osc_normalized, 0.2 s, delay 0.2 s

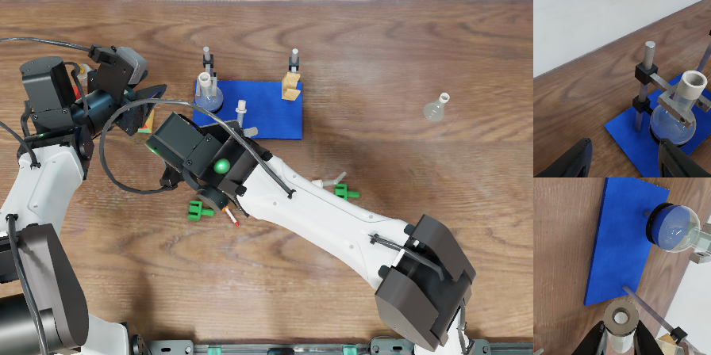R 345 89 175, 62 -2 -78, 77 20 61, 17. L 446 220 190, 69 -58 -42, -65 -76 0, 41. Camera 31 33 906, 32 -1 -95, -1 -100 1

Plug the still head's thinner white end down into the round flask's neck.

[0.058, 0.021, 0.045, 0.167, -0.032, -0.143, 1.00, 0.000, 0.000, 0.000, 0.000, 0.000, 0.000, 0.12]
